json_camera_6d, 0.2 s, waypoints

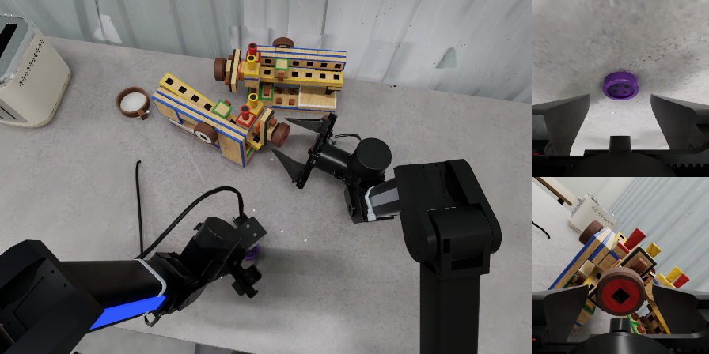R 36 -84 709, -87 -46 18, 36 -85 -38, 71. L -49 157 712, 38 3 92, -64 -71 29, 66. Camera 757, 0 -37 -93
{"right": {"position": [0.036, -0.084, 0.709], "rotation": [-0.329, 0.268, -0.906, 0.364, -0.849, -0.383], "gripper": 0.071}, "left": {"position": [-0.049, 0.157, 0.712], "rotation": [-0.668, 0.699, 0.254, -0.638, -0.714, 0.288], "gripper": 0.066}}

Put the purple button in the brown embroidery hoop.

{"right": {"position": [0.036, -0.084, 0.709], "rotation": [-0.329, 0.267, -0.906, 0.364, -0.849, -0.383], "gripper": 0.072}, "left": {"position": [-0.041, 0.158, 0.730], "rotation": [-0.665, 0.702, 0.254, -0.642, -0.712, 0.286], "gripper": 0.066}}
